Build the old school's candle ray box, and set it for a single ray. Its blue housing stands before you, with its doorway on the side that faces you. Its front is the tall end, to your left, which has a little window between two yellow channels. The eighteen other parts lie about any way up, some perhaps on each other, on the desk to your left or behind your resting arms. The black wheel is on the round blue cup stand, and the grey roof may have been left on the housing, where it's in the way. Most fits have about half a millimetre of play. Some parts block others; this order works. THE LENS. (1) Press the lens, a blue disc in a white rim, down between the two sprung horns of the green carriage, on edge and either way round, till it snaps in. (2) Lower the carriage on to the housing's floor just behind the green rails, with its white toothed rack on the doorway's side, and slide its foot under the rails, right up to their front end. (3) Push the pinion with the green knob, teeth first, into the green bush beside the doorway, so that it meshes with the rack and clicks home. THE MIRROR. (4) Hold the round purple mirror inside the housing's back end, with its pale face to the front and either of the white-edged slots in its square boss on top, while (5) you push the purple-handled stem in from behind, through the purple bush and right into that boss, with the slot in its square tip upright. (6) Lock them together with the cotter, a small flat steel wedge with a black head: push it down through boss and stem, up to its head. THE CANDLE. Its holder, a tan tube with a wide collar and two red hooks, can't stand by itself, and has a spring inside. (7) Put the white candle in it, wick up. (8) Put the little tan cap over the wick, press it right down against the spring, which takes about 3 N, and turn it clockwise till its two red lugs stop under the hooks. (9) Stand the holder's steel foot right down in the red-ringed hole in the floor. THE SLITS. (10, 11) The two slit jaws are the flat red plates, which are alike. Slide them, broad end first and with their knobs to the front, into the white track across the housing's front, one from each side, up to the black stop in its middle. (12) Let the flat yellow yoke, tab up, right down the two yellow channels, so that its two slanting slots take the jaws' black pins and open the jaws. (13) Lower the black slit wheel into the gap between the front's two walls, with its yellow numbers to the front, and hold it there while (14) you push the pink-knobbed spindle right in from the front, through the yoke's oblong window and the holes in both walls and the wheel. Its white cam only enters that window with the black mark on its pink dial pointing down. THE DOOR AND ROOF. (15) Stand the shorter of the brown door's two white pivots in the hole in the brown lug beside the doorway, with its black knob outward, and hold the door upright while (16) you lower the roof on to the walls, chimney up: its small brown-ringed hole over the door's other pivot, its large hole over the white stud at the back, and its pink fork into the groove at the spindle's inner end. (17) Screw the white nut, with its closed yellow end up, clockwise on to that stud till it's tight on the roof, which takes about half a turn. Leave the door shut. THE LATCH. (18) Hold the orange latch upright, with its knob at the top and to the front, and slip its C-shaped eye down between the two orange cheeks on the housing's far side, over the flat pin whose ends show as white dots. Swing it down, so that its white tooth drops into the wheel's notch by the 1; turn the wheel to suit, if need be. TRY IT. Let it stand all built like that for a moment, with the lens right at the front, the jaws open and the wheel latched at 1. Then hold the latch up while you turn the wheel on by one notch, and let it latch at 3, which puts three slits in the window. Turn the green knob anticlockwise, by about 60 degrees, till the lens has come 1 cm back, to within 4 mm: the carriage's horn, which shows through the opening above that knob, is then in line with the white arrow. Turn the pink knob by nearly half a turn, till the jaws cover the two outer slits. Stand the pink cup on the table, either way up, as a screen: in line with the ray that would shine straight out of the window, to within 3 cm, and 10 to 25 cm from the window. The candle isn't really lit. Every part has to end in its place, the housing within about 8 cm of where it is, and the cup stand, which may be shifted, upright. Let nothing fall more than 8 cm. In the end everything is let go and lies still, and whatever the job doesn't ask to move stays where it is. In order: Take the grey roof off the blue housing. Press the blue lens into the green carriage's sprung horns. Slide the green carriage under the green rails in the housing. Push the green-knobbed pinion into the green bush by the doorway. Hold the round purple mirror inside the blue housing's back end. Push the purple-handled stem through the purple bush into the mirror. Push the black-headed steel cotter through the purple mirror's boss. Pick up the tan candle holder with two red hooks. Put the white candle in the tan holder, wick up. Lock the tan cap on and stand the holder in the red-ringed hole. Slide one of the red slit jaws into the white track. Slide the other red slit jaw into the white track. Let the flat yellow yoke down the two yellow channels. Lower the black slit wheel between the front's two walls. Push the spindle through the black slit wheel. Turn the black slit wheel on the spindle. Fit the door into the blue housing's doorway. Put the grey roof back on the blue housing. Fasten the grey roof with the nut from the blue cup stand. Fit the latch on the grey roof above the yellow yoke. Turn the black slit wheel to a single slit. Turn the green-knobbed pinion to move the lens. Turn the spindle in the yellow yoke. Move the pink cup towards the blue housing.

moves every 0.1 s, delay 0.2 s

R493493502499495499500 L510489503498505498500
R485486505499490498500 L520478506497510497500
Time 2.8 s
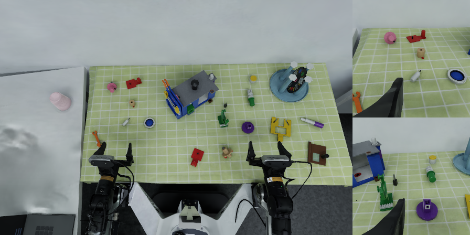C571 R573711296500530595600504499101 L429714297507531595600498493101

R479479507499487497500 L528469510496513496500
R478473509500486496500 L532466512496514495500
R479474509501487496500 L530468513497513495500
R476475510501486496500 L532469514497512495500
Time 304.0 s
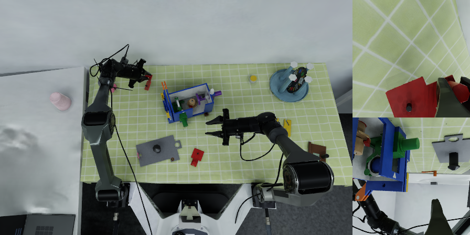C571 R518715311413549508494505400033 L454734386554578531549441564017

L513501496488488479490
L512500496489488479490
L511501497489488479490
L511501497489487479490
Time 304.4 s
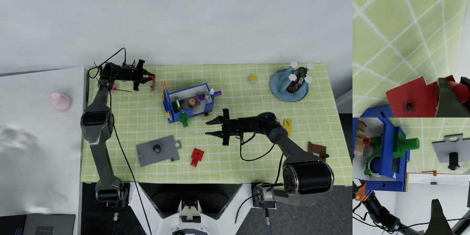C571 R518715311413549508494505400033 L458734384565569531526442577017

L510500497489487480490
L508500497489486480490
L508499495490486481490
L507497493491486482490
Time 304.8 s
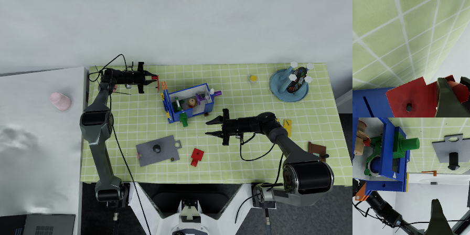C571 R518715311413549508494505400033 L462735383574559533502449586017

L506496489494489486490
L505495488497493490490
L504495489499496494490
L504496491500497495490
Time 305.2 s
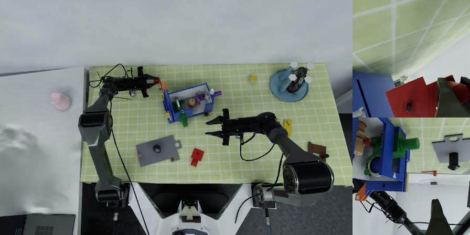C571 R518715311413549508494505400033 L464735379577551538481461590017

L503496494501498497490
L503496495
L503496494
L504497492
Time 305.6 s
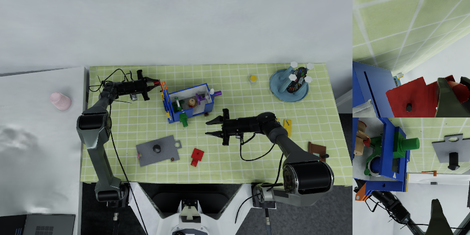C571 R518715311413549508494505400033 L465735376577549541476463590017

L505497491
L504497494
L503497497
L503497499
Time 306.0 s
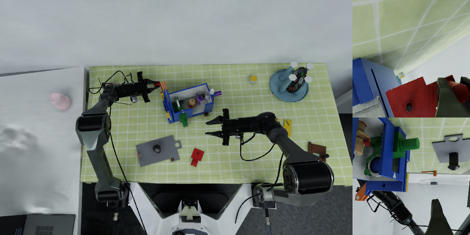C571 R518715311413549508494505400033 L465735374577549541476463590017

L502497500
L502496500
L502496500
L502497500
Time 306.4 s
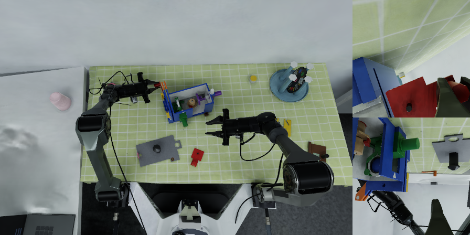C571 R518715311413549508494505400033 L465735373577549541476463589017

L502497499
L502498499
L502499498
L501499499
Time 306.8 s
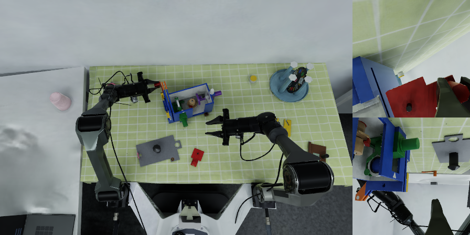C571 R518715311413549508494505400033 L465734374577548542475462589017

hold
hold
hold
hold
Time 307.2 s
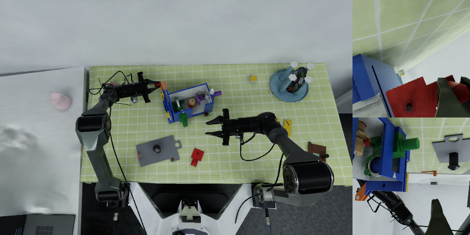C571 R518715311413549508494505400033 L466734373578547541476462589017

L500500499499500499490
L500500497
L499500497498500499490
L499500496
L500500497498501500490
L501500496
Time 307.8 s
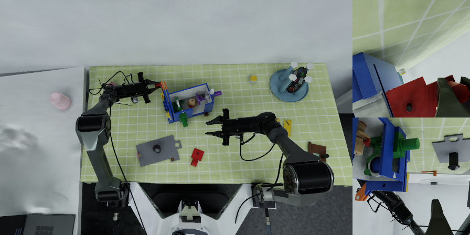C571 R518715311413549508494505400033 L466734373578547541476463590017

L501500497
L501500498
L501501498
L501501498
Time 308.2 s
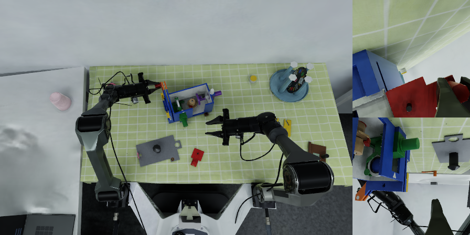C571 R518715311413549508494505400033 L466734372579547540477464590017

L501501498
L502501498
L502501498
L502502498
L501502498
L500501497
L501501496
L502502495
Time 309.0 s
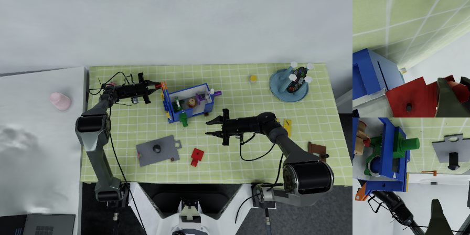C571 R518715311413549508494505400033 L466734372579547540476464590017

L502501495
L502501495
L503501495
L503501496
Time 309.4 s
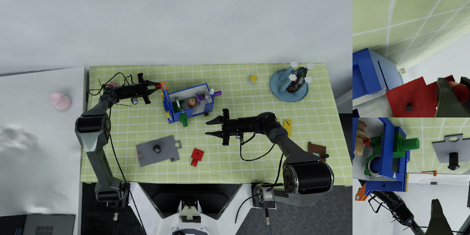C571 R518715311413549508494505400033 L466734371578547541475464590017

L503501496
L503501496
L503501496
L503501496
L502501497
L502501497
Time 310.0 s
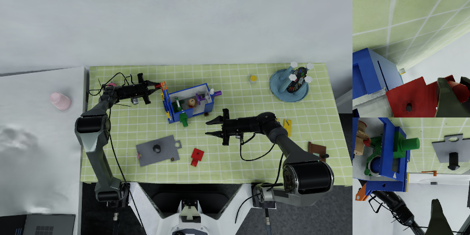C571 R518715311413549508494505400033 L466734371578547541475464590017

L502502498
L502501498
L502501498
L502501498
L502501498
L502501498
L502501498
L502501499
L501501499
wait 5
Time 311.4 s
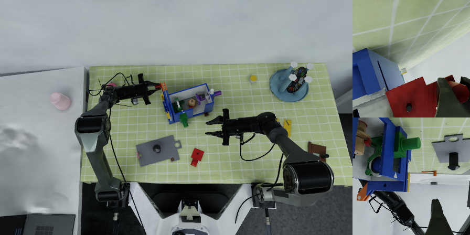C571 R518715311413549508494505400033 L466734371578548540476464590017

L499501501500499499490
L498501501501499498490
L498501502
L497502502501498498490
L496502502500497498490
L496502502
L496502502
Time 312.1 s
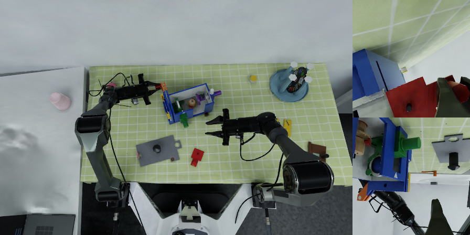C571 R518715311413549508494505400033 L467734371579546540476463590017

L496501503
L496501504
L496500504
L496500504
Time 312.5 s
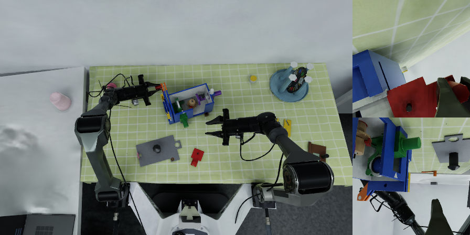C571 R518715311413549508494505400033 L467734370579546540476463590017

L497500504
L497500504
L497500504
L497500504
L497499503
L498499503
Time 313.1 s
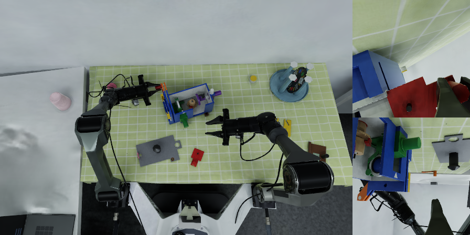C571 R518715311413549508494505400033 L467734370579545541475463590017

L498499503
L498499502
L498499502
L498499501
hold
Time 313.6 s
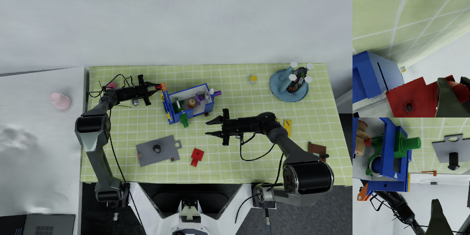C571 R518715311413549508494505400033 L467735370579545541474464590017

hold
L499499501
L499498502501499501490
L498498502
L498497502500499502490
L499497501
L499497500
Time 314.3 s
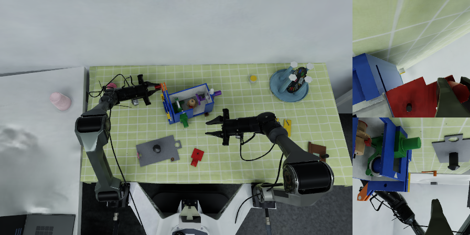C571 R518715311413549508494505400033 L466735371578546542474463589017

L500497500
L500498499
L500498499
L500498500
hold
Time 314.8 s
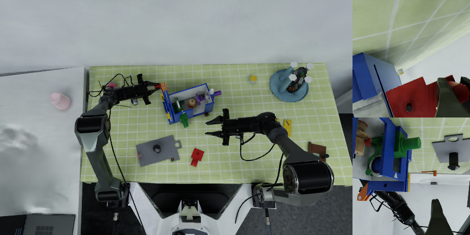C571 R518715311413549508494505400033 L466734371578547543473464589017

hold
hold
L499499499
L499499498501500499490
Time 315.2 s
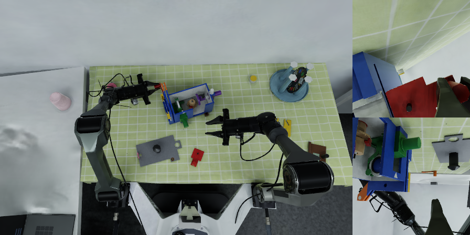C571 R518715311413549508494505400033 L466734371578547542474463589017

L500500497
L502501496
L503502495
L503502495
L502502496
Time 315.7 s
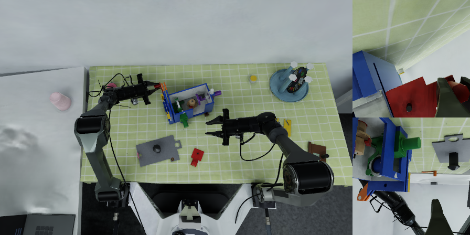C571 R518715311413549508494505400033 L466734371578546543474462589017

L502502497
L503502497499501499490
L503502497
L504502498
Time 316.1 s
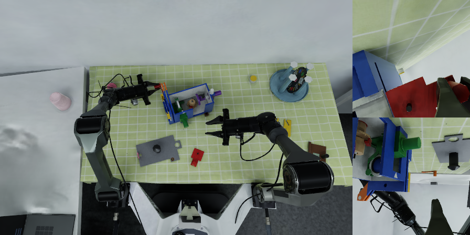C571 R518715311413549508494505400033 L466734371578546543473462589017

L505502498
L503502496
L501502496
L501502495
L502501494
L502501495
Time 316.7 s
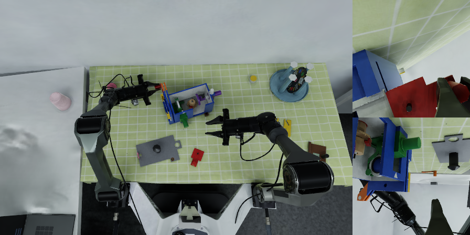C571 R518715311413549508494505400033 L466734370578546542474463589017

L502500496
L502500497
L502500497
L502500497
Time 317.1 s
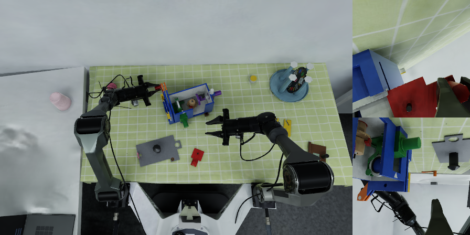C571 R518715311413549508494505400033 L466734370578546542474463589017

L502500497
L502500498
L501500498
L502500498
L502500498
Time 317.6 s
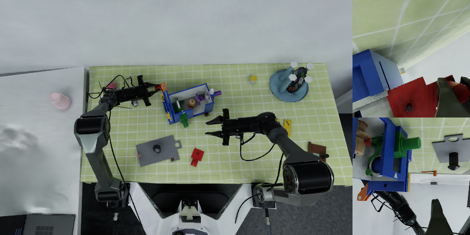C571 R518715311413549508494505400033 L466734369578546543473463589017

L501500498
L501500498
L501500498
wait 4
L503500494
L504500490
L505500488
L504500489
L503499490
L503499489500498501490
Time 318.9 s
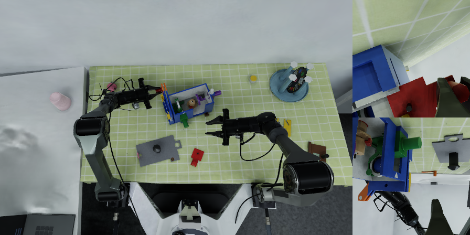C571 R518715311413549508494505400033 L467734365579546541474464590017

L504499489
L505499490
L507499491
L508499490500503501490
